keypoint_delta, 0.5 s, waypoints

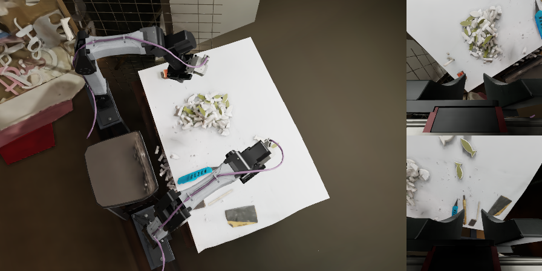R 148 1259 237, 27 94 19, 58 0 -82, 43. L -74 1190 597, 45 88 -13, -30 1 -95, 45. Camera 1405, 0 96 29, 100 0 0

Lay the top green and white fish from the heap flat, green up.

R456420426532489512523489496 L558559468460499476495503448
